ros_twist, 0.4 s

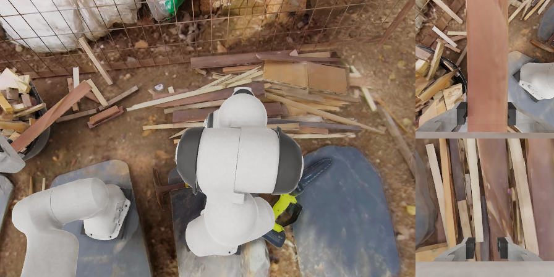R 418 -276 127, 14 -11 -98, 99 7 13, 31. L 148 478 331, 3 -1 -100, -62 -78 -1, 49. Camera 80 -170 1098, 22 3 -97, 12 -99 0

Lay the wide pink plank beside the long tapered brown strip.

right_twist: {linear: {x: -0.080, y: 0.083, z: -0.014}, angular: {x: -0.01, y: 0.02, z: 0.10}}
right_gripper: {position: 0.032}
left_twist: {linear: {x: -0.103, y: 0.058, z: -0.028}, angular: {x: 0.01, y: -0.01, z: 0.01}}
left_gripper: {position: 0.006}
